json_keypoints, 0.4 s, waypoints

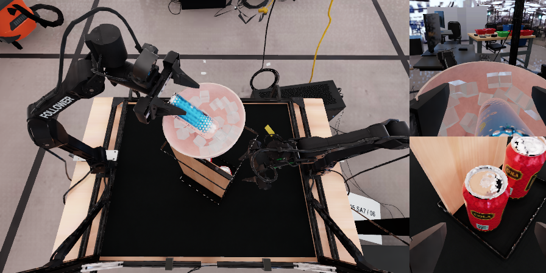R -38 -134 148, -9 76 -64, 99 12 0, 77. L 24 48 530, -36 -93 -7, -93 36 0, 71. Camera -249 6 924, 41 1 -91, 1 -100 -1
{"right": {"points": [-26.8, -224.6, 225.0, -86.3, -139.4, 147.8, 10.2, -127.7, 147.5]}, "left": {"points": [67.8, 159.8, 538.4, -18.1, 64.7, 530.1, 66.9, 31.6, 530.2]}}

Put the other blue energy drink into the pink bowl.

{"right": {"points": [-26.8, -224.6, 224.9, -86.2, -139.5, 147.7, 10.2, -127.8, 147.3]}, "left": {"points": [74.8, 176.2, 546.8, -11.8, 81.5, 538.3, 74.7, 47.9, 538.3]}}
